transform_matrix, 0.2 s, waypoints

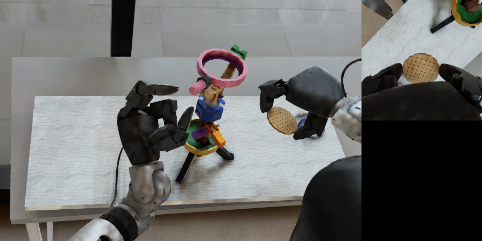R 360 -110 149, 0 24 -97, 65 74 18, 59, tips -24 63 126, -23 131 118, -53 60 56. L 300 93 271, 12 -69 72, 66 60 46, 28, tips 2 64 128, 2 99 131, 42 40 58. Camera -135 202 780, 61 -16 -78, -8 -99 14
right matrix: -0.761 0.649 -0.002 0.360 0.630 0.740 0.236 -0.110 0.155 0.179 -0.972 0.149; gripper: 0.059; thumb: -0.024 0.063 0.126; index: -0.023 0.131 0.118; middle: -0.053 0.060 0.056
left matrix: 0.743 0.658 0.122 0.300 -0.415 0.595 -0.688 0.093 -0.525 0.461 0.715 0.271; gripper: 0.028; thumb: 0.002 0.064 0.128; index: 0.002 0.099 0.131; middle: 0.042 0.040 0.058

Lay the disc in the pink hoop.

right matrix: -0.830 0.557 -0.021 0.330 0.502 0.764 0.406 -0.090 0.242 0.327 -0.914 0.166; gripper: 0.015; index: -0.023 0.132 0.118
left matrix: 0.705 0.706 0.071 0.288 -0.436 0.510 -0.741 0.088 -0.559 0.491 0.668 0.256; gripper: 0.033; thumb: 0.002 0.065 0.127; index: 0.002 0.098 0.131
